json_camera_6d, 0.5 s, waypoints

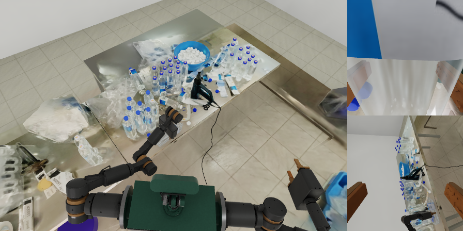R 503 220 856, 6 -61 79, -1 79 61, 72. L -43 132 1385, -7 58 81, 64 65 -41, 59. Camera 1275, 1 -54 -84
{"right": {"position": [0.503, 0.220, 0.856], "rotation": [0.998, 0.045, -0.041, -0.010, 0.791, 0.612], "gripper": 0.072}, "left": {"position": [-0.043, 0.132, 1.385], "rotation": [0.764, -0.496, 0.413, 0.642, 0.650, -0.408], "gripper": 0.059}}

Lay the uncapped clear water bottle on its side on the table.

{"right": {"position": [0.503, 0.220, 0.856], "rotation": [0.998, 0.046, -0.041, -0.011, 0.791, 0.612], "gripper": 0.072}, "left": {"position": [-0.043, 0.133, 1.387], "rotation": [0.763, -0.497, 0.413, 0.643, 0.649, -0.407], "gripper": 0.055}}
